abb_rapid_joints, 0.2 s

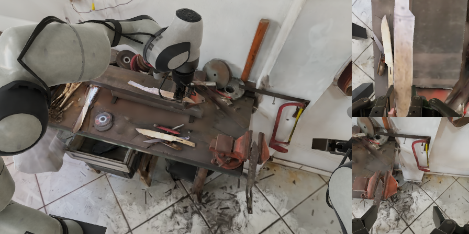R joints -5 -65 -7 -163 -2 125 -10, 345 -406 393, 47 0 -88, 1 -100 1, 88. L joints -5 20 -29 -101 13 118 -124, 548 38 238, 1 4 -100, 100 -7 1, 29. Camera 0 -55 957, 53 11 -84, 20 -98 0
T_ROB_R: MoveAbsJ [-5.4,-64.7,-7.4,-162.5,-2.1,125.2,-10.1], vmax, fine, tool0;
T_ROB_R: g_MoveTo 87.7;
T_ROB_L: MoveAbsJ [-4.8,20.0,-28.8,-101.5,12.9,118.3,-124.3], vmax, fine, tool0;
T_ROB_L: g_MoveTo 29.3;

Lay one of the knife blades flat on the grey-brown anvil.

T_ROB_L: MoveAbsJ [-4.7,26.9,-27.0,-91.4,13.8,115.5,-120.7], vmax, fine, tool0;
T_ROB_L: g_MoveTo 19.9;
